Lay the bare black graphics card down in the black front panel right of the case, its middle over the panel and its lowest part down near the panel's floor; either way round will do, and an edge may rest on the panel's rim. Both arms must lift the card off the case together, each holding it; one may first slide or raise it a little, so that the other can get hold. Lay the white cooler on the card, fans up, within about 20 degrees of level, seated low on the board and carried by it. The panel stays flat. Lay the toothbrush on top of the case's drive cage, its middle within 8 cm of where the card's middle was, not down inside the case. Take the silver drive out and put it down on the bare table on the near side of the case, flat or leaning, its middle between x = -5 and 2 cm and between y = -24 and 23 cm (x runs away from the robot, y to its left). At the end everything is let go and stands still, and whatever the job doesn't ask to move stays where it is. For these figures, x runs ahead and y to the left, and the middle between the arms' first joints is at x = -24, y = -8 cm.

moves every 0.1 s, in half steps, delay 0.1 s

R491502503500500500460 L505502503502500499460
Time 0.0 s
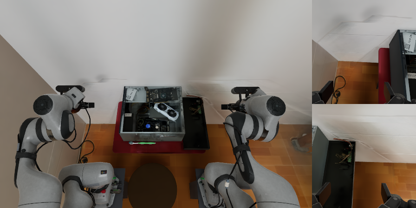C562 R604713358500589546600500500090e584668209 L400711361499588547600501501089e416668211

R482506508498500501460 L512506504502500499460
R452514520496498499460 L528514509506498500460
R424522532494498500468 L546520516509498501468
R386530549492498503483 L573530522515498499485
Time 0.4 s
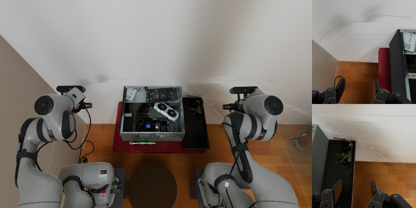C562 R602714359502589545600498501053e584667210 L400712361498588547600501501052e416668211

R359536564491498503491 L593536526518498498491
R343540574489498504500 L611544528523496499500
R336540578487498504500 L622548529527496497500
R333540582485496505500 L625552527527496497500
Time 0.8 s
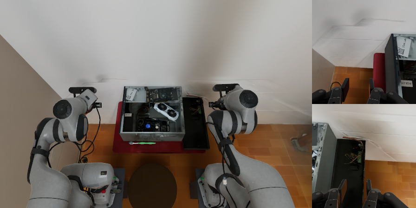C562 R584719365502591542600496502040e585660218 L413718367497584554600502502040e416668211

R332540584483496506500 L625552527528496497500
R330540585484496508500 L623552528527494497500
R328540585484498508500 L623554532527494497500
R326542584484498508500 L624558536524496496500
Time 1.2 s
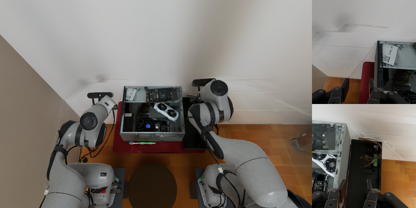C562 R561726375502594535600496505040e583649235 L431726371495576565600502505040e418667212

R326542584484498508500 L625560540522496497500
R330542585485498505500 L624562543522496497500
R338540588484498503500 L619560546522494497500
R342540589486498503500 L617558551518494496500
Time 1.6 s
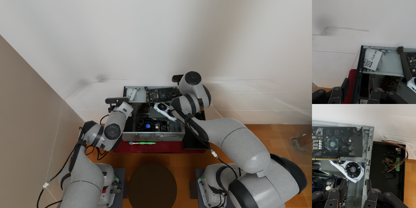C562 R535733384500596528600498507040e580643258 L450734375494566575600502506040e428662219

R342542587484498501500 L617552553514494497500
R341546579485500501500 L616544556507496496500
R339548573486500503500 L613536555503498495500
R345546561491502503500 L603528548
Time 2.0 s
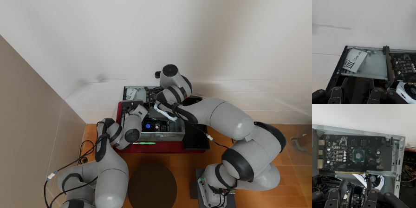C562 R512740394499597523600498510040e578643283 L467744381492560579600502508040e447661229

R353546547492502503500 L592524543500498494500
R376538533 L575518536500498494500
R396530524 L561516530
R429516520 L544510523
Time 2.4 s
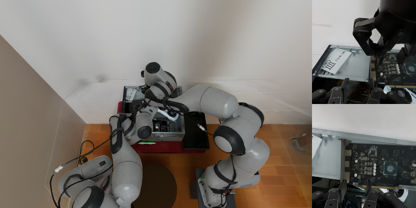C562 R491747400497598519599501510040e575650304 L480748386493560579600502508040e458663237

R453508518 L531506517
R478500516503504495500 L518502511
R492494513503504495500 L509498508
R499492509503504495500 L504498505
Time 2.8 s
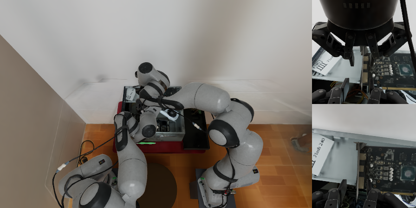C562 R484750401496598518599502511040e572654311 L484749388493560580600501507040e461664239

R503492508503504495500 L504498505
R502494506 L503500503
R502494506 L503500503
R499496504
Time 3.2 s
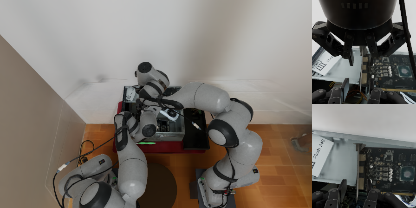C562 R484750402498598518600500510040e571655311 L484749389494560580600500508040e461664239

R499498503
hold
hold
hold
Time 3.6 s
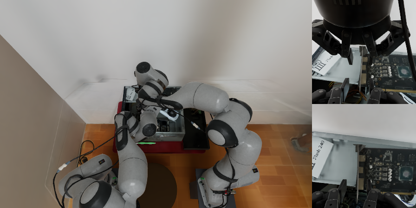C562 R483749402499598519600499509040e571655311 L485749389493561579600499509040e461664240

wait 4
R499510504 L499510504
R499520509 L499520509
R497538516 L497536516
R495552523 L498546524
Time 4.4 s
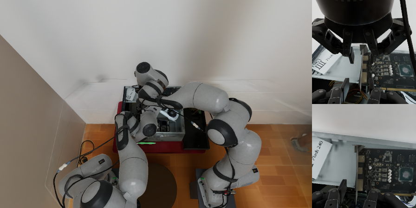C562 R484750403500598519600498509040e570655312 L484751389493561579600500509040e462664241

R491550524499500504500 L500542525
R489544523500500506500 L501534523
R489526518502500506500 L503518516
R489512512 L505504509
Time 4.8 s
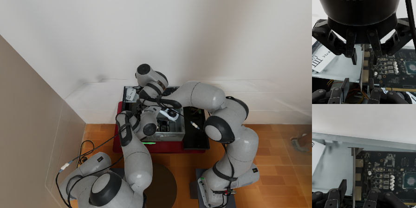C562 R484758405500598518600498508040e570658316 L483758392492561578600501510040e467666246

R490500508 L505498503
R491496503 L506494500
R493496504 L506496500
R495498504 L504496501
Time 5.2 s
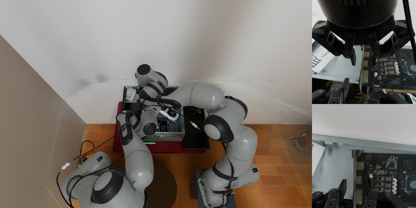C562 R484759406500598518600499508040e569659317 L484759393492561579600501510040e468666247

R497498503 L502498499
hold
hold
L495502497
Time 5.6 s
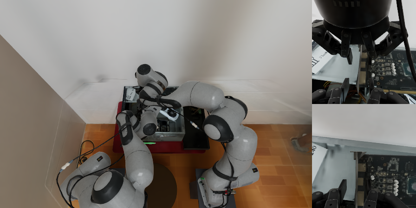C562 R483758407498598519600500508040e569659317 L485758393493561579600499509040e468666247

R503502497 L495502497
R503502497 L496502499
R503502497
R503500497
